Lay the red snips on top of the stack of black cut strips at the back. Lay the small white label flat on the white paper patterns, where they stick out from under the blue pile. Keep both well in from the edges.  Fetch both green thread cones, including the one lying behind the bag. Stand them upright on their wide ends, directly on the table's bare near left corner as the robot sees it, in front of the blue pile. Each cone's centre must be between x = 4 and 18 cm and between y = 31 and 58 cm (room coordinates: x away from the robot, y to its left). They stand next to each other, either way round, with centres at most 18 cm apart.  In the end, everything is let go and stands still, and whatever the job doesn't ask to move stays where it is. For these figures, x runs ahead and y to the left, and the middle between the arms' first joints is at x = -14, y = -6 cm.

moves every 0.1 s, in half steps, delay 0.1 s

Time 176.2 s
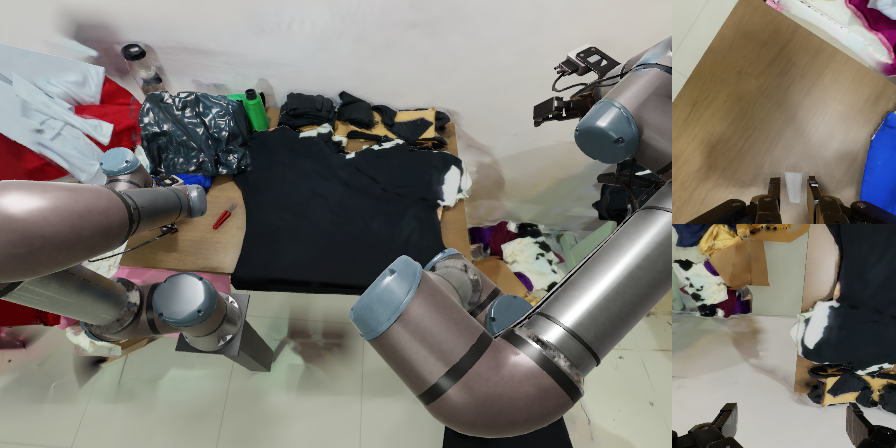C561 R617637388502588548400501504087 L379740373500600500452500588024

hold
hold
hold
L500500500
L500500500
L500500500
hold
hold
L500502500
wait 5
L500500498
L500498498
hold
hold
L500498498500500500484
L500498500500500500484
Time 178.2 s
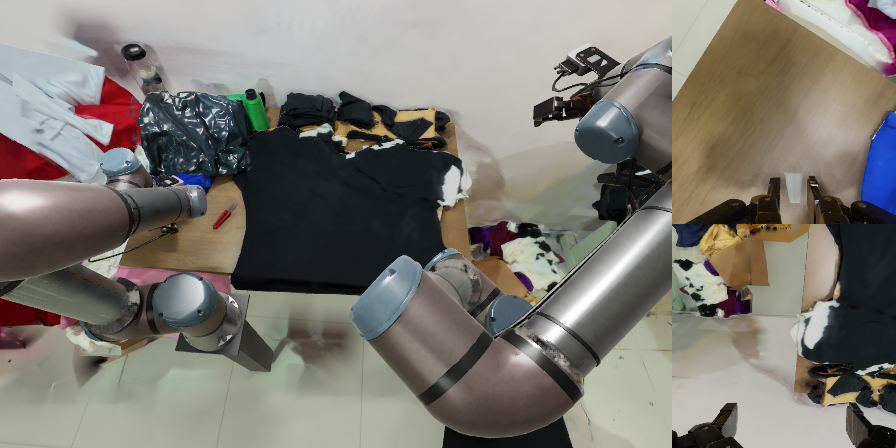C561 R617637388502588548400501504087 L379740373500600500452500588024

L498498500500500500484
hold
hold
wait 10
L490460507500490500490
L477420513500482500490
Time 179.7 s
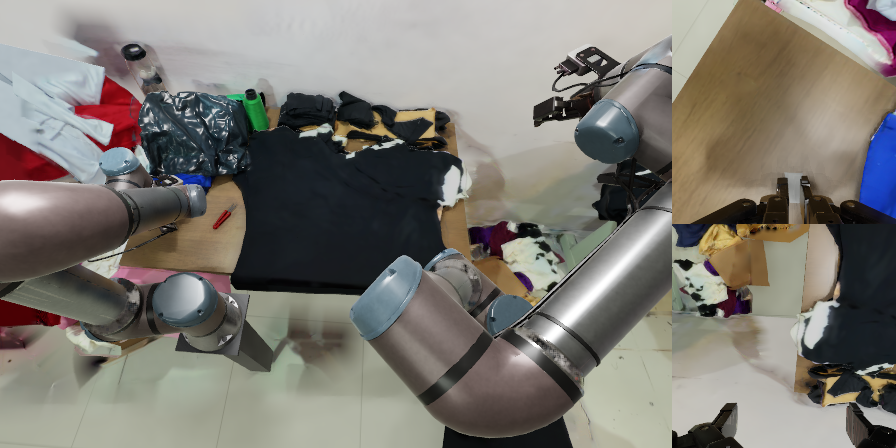C561 R617637388502588548400501504087 L379740373500600500452500588012

L455392525500466500490
L438376534500454500490
L424374538500444500490
L416374543500438500490
L434404534500452500490
